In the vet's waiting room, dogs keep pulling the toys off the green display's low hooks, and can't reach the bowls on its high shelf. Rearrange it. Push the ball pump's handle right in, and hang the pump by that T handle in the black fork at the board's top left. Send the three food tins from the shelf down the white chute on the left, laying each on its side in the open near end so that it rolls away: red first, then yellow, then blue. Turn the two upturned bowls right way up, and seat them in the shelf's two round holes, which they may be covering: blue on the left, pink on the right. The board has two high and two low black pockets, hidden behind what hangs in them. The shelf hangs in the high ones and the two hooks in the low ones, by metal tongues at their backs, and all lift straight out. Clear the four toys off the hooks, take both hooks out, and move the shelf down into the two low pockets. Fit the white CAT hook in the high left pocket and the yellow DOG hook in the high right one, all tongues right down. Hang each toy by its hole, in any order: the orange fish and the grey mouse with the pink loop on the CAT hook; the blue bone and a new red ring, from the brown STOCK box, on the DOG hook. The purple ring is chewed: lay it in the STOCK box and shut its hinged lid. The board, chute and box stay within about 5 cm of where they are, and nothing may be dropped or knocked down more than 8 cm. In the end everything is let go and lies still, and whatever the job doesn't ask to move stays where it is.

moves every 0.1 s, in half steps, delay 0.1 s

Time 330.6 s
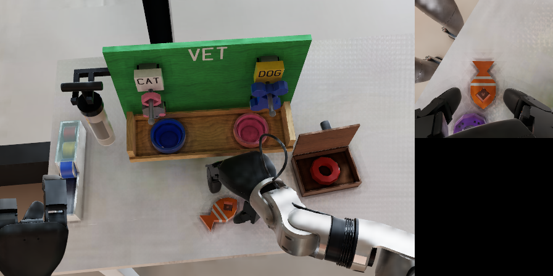C564 R511684303473594479440501580052e566642271 L445648296477543588547426548045e439625224

R492498497
R494498497
R494498497
R494498497
R496498498
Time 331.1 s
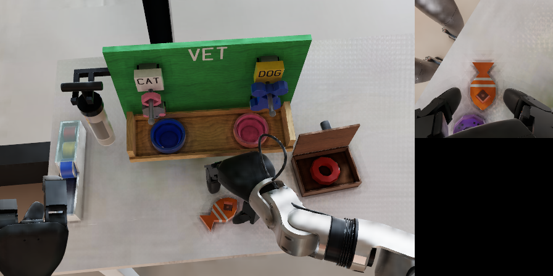C564 R511684303473594479440501580052e566642271 L445648296477543587548427548045e439625224

R496498498
R496498498
R496498500
R496498500
R496496500
R496498498
R496498498
R496512500
R496522500
R498528500
R498524500
R496520498
